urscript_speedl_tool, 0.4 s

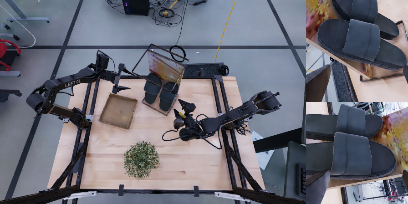R 128 738 309, -45 17 88, 20 -94 28, 79. L -140 732 463, 91 42 -5, -33 62 -71, 80. Camera 931, -1 91 41, 100 1 0

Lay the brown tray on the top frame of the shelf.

speedl(in_tool([0.000, 0.000, 0.000, 0.00, 0.00, 0.00]), a=5) # right
rq_move(1) # right
speedl(in_tool([-0.217, 0.169, -0.053, -0.49, -0.14, -1.13]), a=5) # left
rq_move(0) # left
